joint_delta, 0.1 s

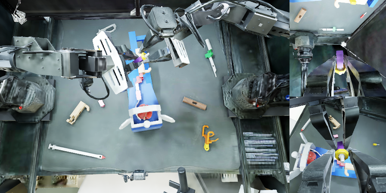R joints -18 -13 8 32 51 -45, 38 -23 344, -20 76 -61, 95 29 6, 23. L joints -8 0 -8 28 68 147, 31 -3 329, 37 -54 -76, 90 40 16, 11. Camera -198 -18 812, 25 -1 -97, -2 -100 1

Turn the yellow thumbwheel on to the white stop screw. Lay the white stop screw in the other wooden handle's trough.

R494508488495505779497 L500500500500500500489
